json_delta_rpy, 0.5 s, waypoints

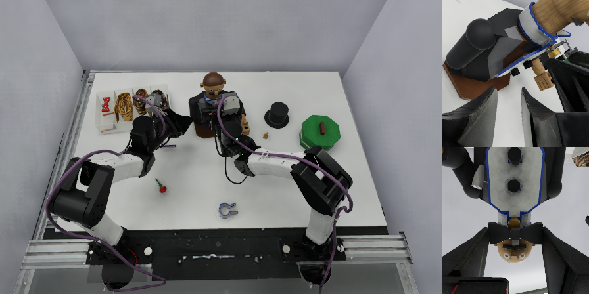R 424 -1 196, 98 20 0, -20 98 0, 69. L 406 100 161, 83 -55 -10, -36 -66 65, 27. Camera -170 17 962, 50 -3 -87, -2 -100 3

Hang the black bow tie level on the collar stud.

{"right": {"position": {"x": -2.1, "y": 1.0, "z": -4.2}, "rotation": {"roll": 0.2, "pitch": -0.1, "yaw": -0.1}, "grip": 0.30}, "left": {"position": {"x": 0.0, "y": 0.0, "z": -0.1}, "grip": 0.30}}
